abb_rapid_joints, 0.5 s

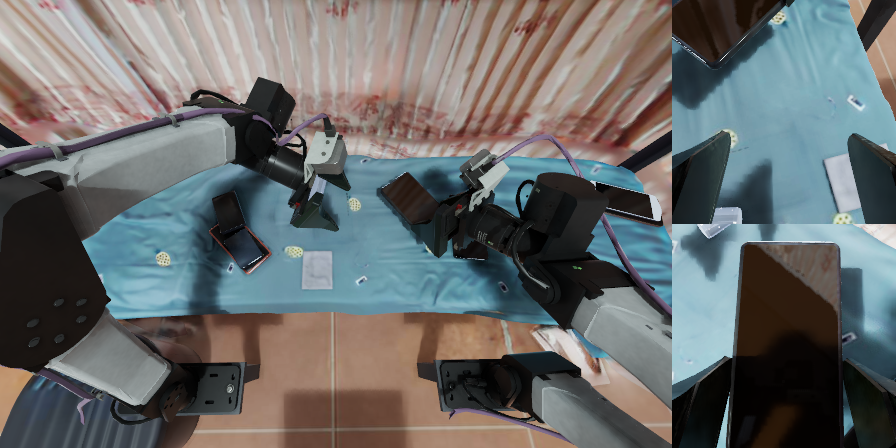R joints 4 61 23 7 -33 -13, 288 -176 104, 68 59 -42, 63 -78 -8, 80. L joints -24 109 80 -44 63 70, 301 -2 124, -24 -87 -43, -97 26 1, 86. Camera 56 7 563, 42 0 -91, -1 -100 0
T_ROB_R: MoveAbsJ [3.5,60.6,23.1,7.2,-33.4,-13.2], vmax, fine, tool0;
T_ROB_R: g_MoveTo 80.1;
T_ROB_L: MoveAbsJ [-23.9,108.9,79.6,-43.7,63.3,70.2], vmax, fine, tool0;
T_ROB_L: g_MoveTo 85.8;

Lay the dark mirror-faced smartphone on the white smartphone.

T_ROB_R: MoveAbsJ [-12.6,57.9,21.6,3.6,-30.6,-12.7], vmax, fine, tool0;
T_ROB_R: g_MoveTo 58.8;
T_ROB_L: MoveAbsJ [-18.9,95.0,62.0,-20.9,53.9,48.5], vmax, fine, tool0;
T_ROB_L: g_MoveTo 87.0;
